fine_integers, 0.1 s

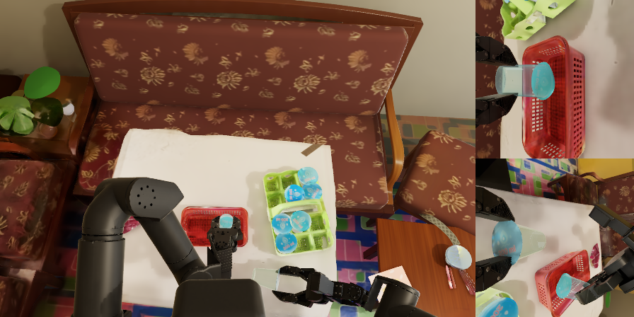R 209 -153 97, 15 81 -57, 98 -18 0, 54. L 378 17 123, 65 2 -76, -4 100 0, 43. Camera 58 -40 1220, 45 3 -90, 6 -100 0
20913,-15325,9663,-18095,-15154,-9459,5383,37800,1714,12341,-469,24270,151,4255

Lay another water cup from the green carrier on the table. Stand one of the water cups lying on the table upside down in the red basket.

20934,-15121,8396,-18038,-15105,-9512,4280,37708,2031,9456,-550,24356,215,3170
